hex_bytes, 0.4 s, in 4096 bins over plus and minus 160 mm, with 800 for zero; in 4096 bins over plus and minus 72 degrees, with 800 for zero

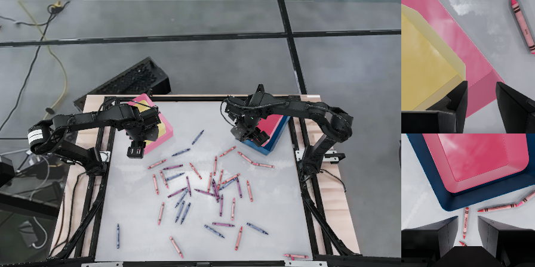R 192 917 424, -2 100 0, 63 2 -78, 26. L -245 929 388, 3 100 2, -6 2 -100, 25. Camera 1036, 0 91 42, 100 0 0

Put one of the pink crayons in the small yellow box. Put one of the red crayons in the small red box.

5DD750ACC7F6812863AE09A9A579347F17CF515ADD
